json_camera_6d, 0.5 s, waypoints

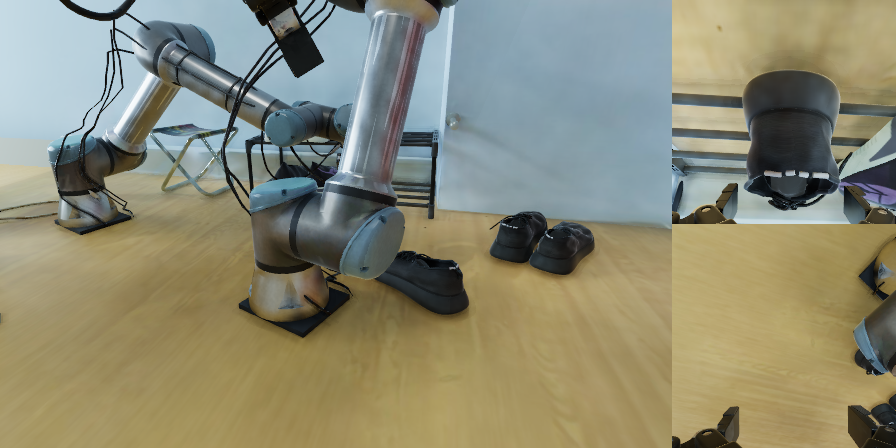R -20 -123 318, 50 79 36, -7 -38 92, 87. L 88 -154 1190, 18 26 95, -98 -5 19, 87. Camera 426, -1 -93 -38
{"right": {"position": [-0.020, -0.123, 0.318], "rotation": [-0.865, 0.483, 0.135, -0.066, -0.378, 0.923], "gripper": 0.087}, "left": {"position": [0.088, -0.154, 1.190], "rotation": [-0.095, 0.964, -0.248, -0.980, -0.047, 0.194], "gripper": 0.087}}

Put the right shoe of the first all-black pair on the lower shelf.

{"right": {"position": [-0.020, -0.123, 0.317], "rotation": [-0.865, 0.483, 0.135, -0.066, -0.377, 0.924], "gripper": 0.088}, "left": {"position": [-0.072, -0.187, 1.128], "rotation": [-0.192, 0.898, -0.397, -0.961, -0.090, 0.261], "gripper": 0.088}}
